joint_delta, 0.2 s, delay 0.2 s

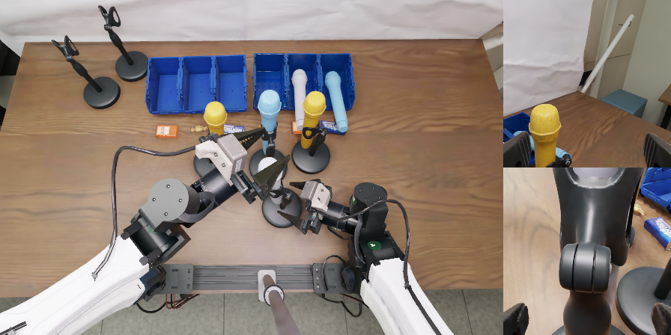R joints 8 45 4 10 -53 -26, 184 -87 129, 40 86 -32, 91 -42 0, 74. L joints -48 57 33 31 6 -11, 233 -34 350, 59 -80 10, -80 -57 18, 66. Camera 57 -4 791, 30 1 -95, 0 -100 -1

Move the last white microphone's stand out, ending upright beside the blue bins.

R505496495501505502501 L499496503496499500499
